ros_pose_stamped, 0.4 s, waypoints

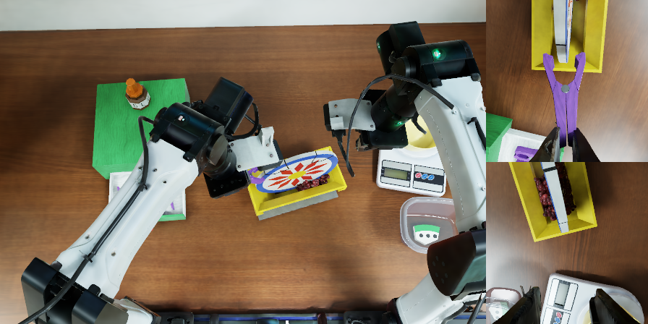R 332 -175 216, 2 17 -99, 100 2 2, 30. L 266 63 201, 7 -23 -97, -95 -31 1, 10. Camera 28 40 906, 35 1 -94, -1 -100 -1
right_pose: {position: {x: 0.3318, y: -0.1751, z: 0.2163}, orientation: {x: -0.696, y: -0.713, z: -0.066, w: 0.051}}
right_gripper: {position: 0.0298}
left_pose: {position: {x: 0.2663, y: 0.0630, z: 0.2015}, orientation: {x: 0.804, y: -0.582, z: 0.097, w: 0.076}}
left_gripper: {position: 0.0103}

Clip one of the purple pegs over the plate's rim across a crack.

right_pose: {position: {x: 0.3326, y: -0.1752, z: 0.2172}, orientation: {x: -0.696, y: -0.713, z: -0.067, w: 0.050}}
right_gripper: {position: 0.0297}
left_pose: {position: {x: 0.2732, y: 0.0573, z: 0.2010}, orientation: {x: 0.798, y: -0.590, z: 0.105, w: 0.066}}
left_gripper: {position: 0.0073}
